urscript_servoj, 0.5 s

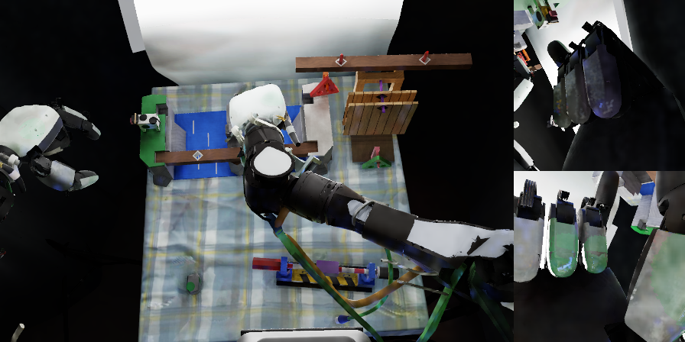R joints -11 -99 83 -70 -49 9, 529 51 99, -2 46 -89, -100 -5 -1, 38, tips 50 109 67, 58 48 73, 29 84 -6, 46 77 -14, 60 74 -27. L joints 34 -38 76 30 -22 -5, 488 323 167, 6 -75 -66, 100 1 8, 56, tips 22 -112 81, 27 -33 87, 19 -76 9, 36 -75 -1, 51 -74 -12. Camera 165 -7 924, 36 6 -93, 1 -100 -6
servoj([-0.1890, -1.7267, 1.4534, -1.2251, -0.8547, 0.1613]) # right
rq_move(152) # right
set_thumb([0.050, 0.109, 0.067]) # right
set_index([0.058, 0.048, 0.073]) # right
set_middle([0.029, 0.084, -0.006]) # right
set_ring([0.046, 0.077, -0.014]) # right
set_little([0.060, 0.074, -0.027]) # right
servoj([0.5911, -0.6675, 1.3230, 0.5282, -0.3926, -0.0902]) # left
rq_move(103) # left
set_thumb([0.022, -0.112, 0.081]) # left
set_index([0.027, -0.033, 0.087]) # left
set_middle([0.019, -0.076, 0.009]) # left
set_ring([0.036, -0.075, -0.001]) # left
set_little([0.051, -0.074, -0.012]) # left

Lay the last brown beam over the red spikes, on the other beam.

servoj([-0.2520, -1.7457, 1.4919, -1.2769, -0.8106, 0.2199]) # right
rq_move(150) # right
set_thumb([0.050, 0.108, 0.067]) # right
rq_move(91) # left
set_thumb([0.022, -0.111, 0.081]) # left
